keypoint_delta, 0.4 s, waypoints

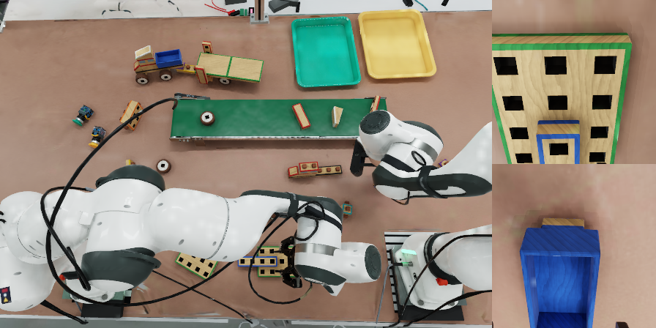R 443 939 256, 46 87 -15, 29 1 96, 74. L 61 952 -4, -50 86 0, 0 0 -100, 53. Camera 1024, -4 95 31, 100 4 0

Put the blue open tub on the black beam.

R522553493502499497505496505 L500500500500500496500500505
